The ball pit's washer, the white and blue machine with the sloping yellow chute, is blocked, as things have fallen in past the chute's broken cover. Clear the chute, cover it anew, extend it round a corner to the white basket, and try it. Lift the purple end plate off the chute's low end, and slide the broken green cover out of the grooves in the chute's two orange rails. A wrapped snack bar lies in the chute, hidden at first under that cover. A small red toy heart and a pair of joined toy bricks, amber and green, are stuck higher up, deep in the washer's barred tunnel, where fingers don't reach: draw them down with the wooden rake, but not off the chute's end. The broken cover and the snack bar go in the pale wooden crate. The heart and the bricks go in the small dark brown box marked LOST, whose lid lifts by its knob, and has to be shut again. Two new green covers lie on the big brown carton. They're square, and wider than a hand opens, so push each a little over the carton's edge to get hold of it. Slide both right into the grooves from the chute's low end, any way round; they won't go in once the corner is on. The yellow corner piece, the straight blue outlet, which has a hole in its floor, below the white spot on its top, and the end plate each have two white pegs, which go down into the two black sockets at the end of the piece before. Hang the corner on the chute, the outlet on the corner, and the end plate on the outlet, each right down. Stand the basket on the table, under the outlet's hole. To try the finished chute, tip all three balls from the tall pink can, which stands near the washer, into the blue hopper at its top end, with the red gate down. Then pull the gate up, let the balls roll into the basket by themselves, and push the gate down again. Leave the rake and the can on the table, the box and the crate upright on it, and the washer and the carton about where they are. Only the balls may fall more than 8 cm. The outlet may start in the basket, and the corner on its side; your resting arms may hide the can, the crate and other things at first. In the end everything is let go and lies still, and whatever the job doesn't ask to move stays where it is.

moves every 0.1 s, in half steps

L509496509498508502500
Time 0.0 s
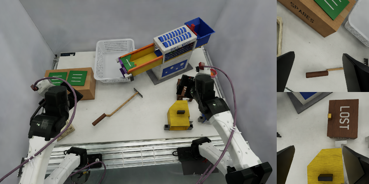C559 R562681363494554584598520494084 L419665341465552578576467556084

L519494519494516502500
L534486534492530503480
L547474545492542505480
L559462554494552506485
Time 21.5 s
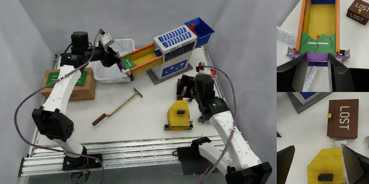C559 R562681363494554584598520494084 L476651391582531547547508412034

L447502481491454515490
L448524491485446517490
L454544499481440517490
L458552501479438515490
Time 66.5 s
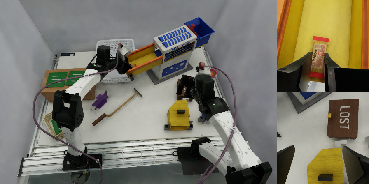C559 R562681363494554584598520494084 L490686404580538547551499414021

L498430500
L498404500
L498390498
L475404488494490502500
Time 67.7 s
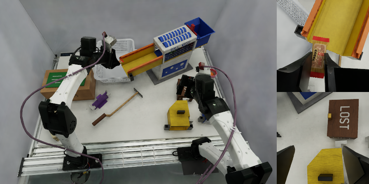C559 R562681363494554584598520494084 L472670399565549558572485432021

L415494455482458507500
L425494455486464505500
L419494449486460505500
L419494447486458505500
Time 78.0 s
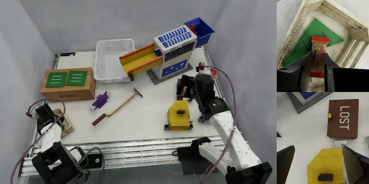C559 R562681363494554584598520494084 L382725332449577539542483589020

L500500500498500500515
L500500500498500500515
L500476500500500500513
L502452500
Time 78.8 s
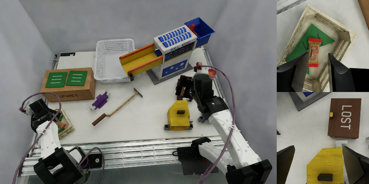C559 R560682363491556582599517499084 L381711334448575540542482589034

R456490503495466488500 L518416495496508500500
R456490501495464488460 L532422500496518502540
R454492499495462486460 L542418505498528506540
R454494499493462486464 L545414511501532508538
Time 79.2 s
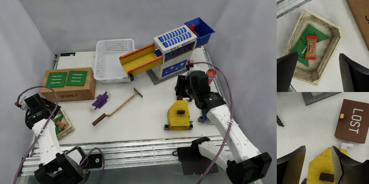C559 R553682364482559579598512514045 L383701335449574543547483587074

R446496499493458486491 L553406515505540514511
R440496498493454484495 L559406518507546516507
R454496497495462488500 L553430513505540510500
R448498497495460488500 L555430512507542512500
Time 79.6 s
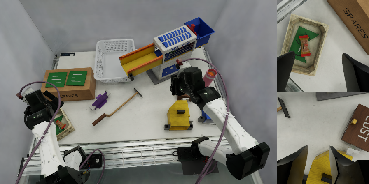C559 R546682365472563572595506531038 L389690338451569554562485577082

R444498496493456486500 L559428512507546514500
R430500496493448484500 L571416511511552519500
R422502495493444484500 L577402511515558521500
R422508493491444483500 L578402503517556523500
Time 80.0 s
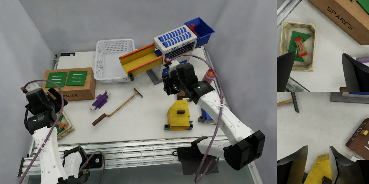C559 R537683366462568563586501551038 L396680339457562566577488562082

R420510491491444483500 L578406497517556523500
R416512493491444483500 L581412491515556523500
R417518489491444483500 L579414485515556523500
R415522487491442483500 L573422483515552523500
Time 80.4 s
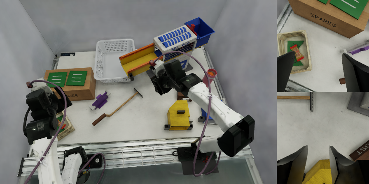C559 R524686366454574549570497571038 L405668339467551579591493542082

R415524485491442483500 L568430478515548521500
R413526482493442484500 L555444479511538517500
R413528478493444484500 L545454483509532513500
R413532474491444483500 L533466488505524508500
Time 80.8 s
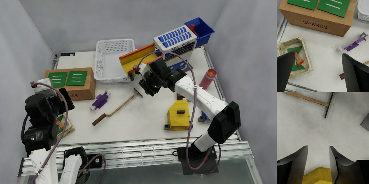C559 R511691365450579534549494587038 L411662336475544586596499528082

R414534472491444485500 L525474492504518504500
R441524478493458490500 L522478493502514502500
R445526475493458490500 L520480495502512500500
R442526470493456490500 L520480495504512500500
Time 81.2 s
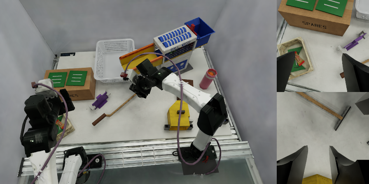C559 R500696364449583522530493595038 L412661336477544587597501526082

R449516475493462492500 L516480497504510500500
R442528470493458492500 L516482497504510500500
R444534464491454489500 L518482497504510500500
R432536464491448489500 L518482497504510500500
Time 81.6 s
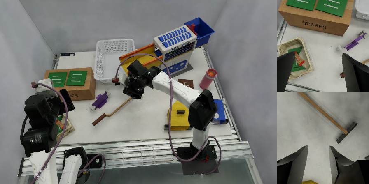C559 R491700362450586512512493599038 L412661336477544587597501525082

R426540461491442487500 L516482497504510500500
R433540456491440487500 L516482497504510500500
R443536456491440489500 L514482497504510500500
R452526461493440492500 L516482497504510500500
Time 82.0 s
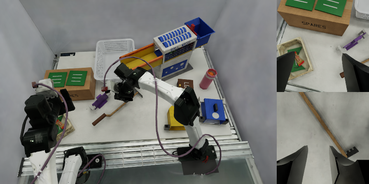C559 R479706360453588499486493599038 L412661336477544587597501525082

R458520463492440494500 L516482497504510500500
R464516466494438498500 L516482497504510500500
R470516466492438499500 L516482497504510500500
R480516469492438501500 L516482497504510500500
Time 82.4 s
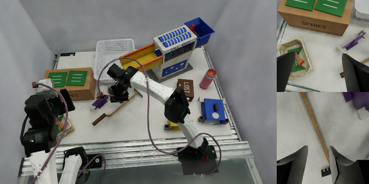C559 R472708359455589490463491593038 L412661336477544587597501525082

R484518475494440504500 L516482497504510500500
R492526473492448503500 L516482497504510500500
R498532474492458503500 L514482497504508500500
R500530474490468503500 L510484497504506498500
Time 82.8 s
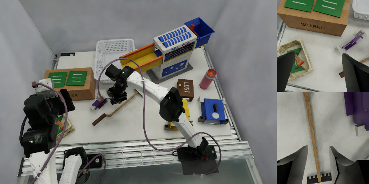C559 R468711359456588481442488580038 L413659336479543588597501523082

R502526476490474503500 L508492497
R502528474488482501500 L506498496
R504536474488486499500 L504498496
R506540474486490497500 L504498498
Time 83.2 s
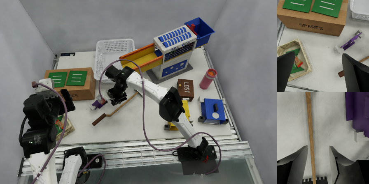C559 R468713359456587479436486576038 L414659336481542589598500521082

R506540474488492497500 L502498498
R504532476488494499500 L502498498
R504526476488494499500 L502498498
R503514480488496499500
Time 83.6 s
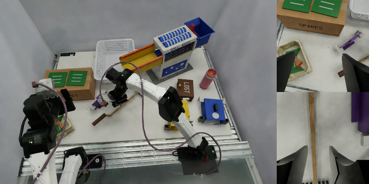C559 R468717358458588478435488575038 L414659336481542589598500521082

R501506480490496501500
R501506478488496501500
R501506478488496501500
R504506476488496499500
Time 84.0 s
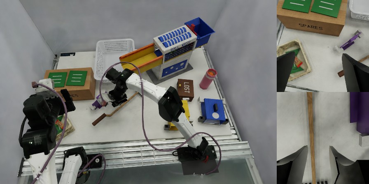C559 R468717359457587478435487575038 L414659335481542589598500521082

R504508476488496499500
R506508476488496499500
R505508478488496499500
R505508478488496499500
R506508476488496499500
R506508476488496499500
R506508476488496499500
R506508476488496499500
R506508476488496499500
R505506478488496497500
R505504480490496497500
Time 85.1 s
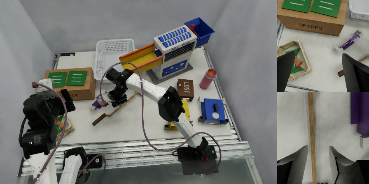C559 R468717358457587477435487575038 L414659335481542589598500521082

R505504482490496497500
R505504482490498497500
R507504482490498497500
R505504482490498497500
R505504484490498497500
R505504482490498497500
R505504484490498497500
R505504482492498497500
R503522482490498497500
R501540480490498497500
R503538480490498497500
R501544482492498497500
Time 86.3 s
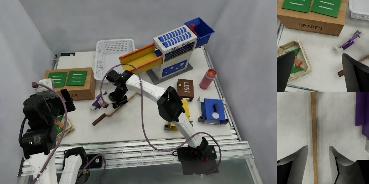C559 R468721357458587476434489574038 L414659335481542589598500521082

R499538486494498500500
R497540486494498500500
R497534486492498499500
R497528486494498500500
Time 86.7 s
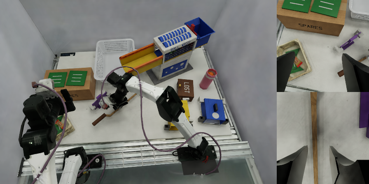C559 R468724357457587476434488574038 L414659335481542589598500521082

R497528486494498500500
R499534482492498497500
R501530482492498497500
R501530484492498497500
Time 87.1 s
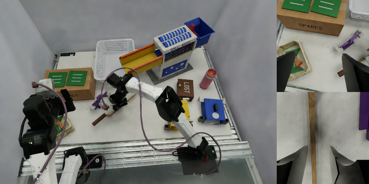C559 R467727357457587476434487574038 L414659335481542589598500521082

R501534482492498497500
R503530482490500497500
R503526482490500497500
R503520482490500497500
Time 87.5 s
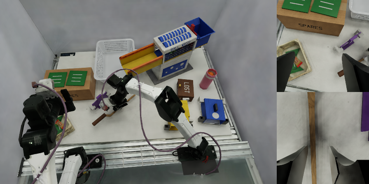C559 R467728358456587476434487574038 L414659335481542589598500521082

R503516482490500497500
R505516480490500495500
R505516482490500495500
R505514484492500496500
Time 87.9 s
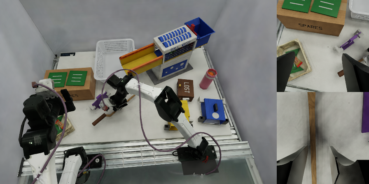C559 R467729357457587476434488574038 L414659335481542589598500521082

R505512484492500496500
R505510484492500497500
R505508484492500497500
R505508484492500497500
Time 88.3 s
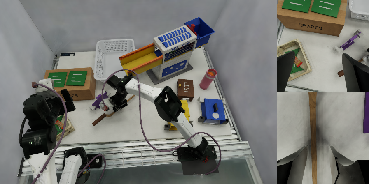C559 R467730357457587475434488574038 L414659335481542589598500521082

R505506486492500497500
R505506486494500498500
R505506486494500498500
R505506486494500498500
R503504488494500498500
